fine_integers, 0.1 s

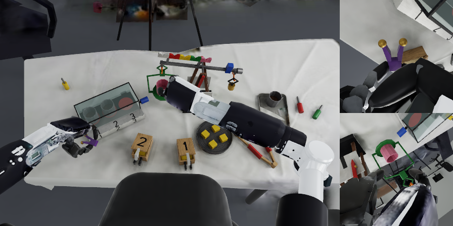R 467 9 170, 69 35 -64, 2 86 51, 48, tips 20 -8 149, 13 59 148, 0 30 93, -13 21 91, -33 33 93. L 336 231 93, -4 -57 -82, 88 -41 24, 14, tips 18 15 147, 29 56 136, 28 31 78, 40 30 74, 52 32 72. Camera 2 2 895, 48 1 -88, 1 -100 0
46653,903,17006,2784,23228,6179,4813,1979,-792,14902,1330,5882,14805,-20,2993,9292,-1324,2058,9112,-3338,3278,9258,33646,23107,9298,22410,13253,-4574,1441,1792,1520,14663,2873,5648,13594,2811,3144,7832,3971,3015,7427,5155,3151,7232

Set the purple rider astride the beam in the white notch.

46163,-1567,18609,4714,24105,9561,5643,1981,-785,14902,1326,5843,14799,-19,2994,9290,-1324,2058,9112,-3338,3278,9258,34122,19295,13725,19949,12645,-5368,0,1794,1509,14666,2874,5653,13596,2810,3145,7830,3972,3014,7429,5154,3151,7231
